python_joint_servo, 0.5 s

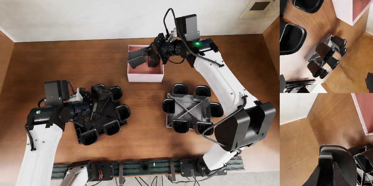R joints 14 109 100 -35 -42 67, 459 -18 274, 33 78 -54, -38 -41 -83, 12. L joints 5 67 54 -53 44 -57, 257 151 217, 35 -67 -66, 64 -34 69, 94. Camera 66 22 794, 37 -1 -93, -4 -100 -1
right.servo_j([0.250, 1.911, 1.741, -0.611, -0.733, 1.168])
right.gripper.move(0.012)
left.servo_j([0.092, 1.172, 0.937, -0.918, 0.774, -0.987])
left.gripper.move(0.094)

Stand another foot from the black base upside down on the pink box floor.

right.servo_j([0.391, 2.117, 2.091, -0.954, -0.025, 0.659])
right.gripper.move(0.000)
left.servo_j([0.067, 1.098, 0.921, -1.251, 0.223, -0.506])
left.gripper.move(0.095)
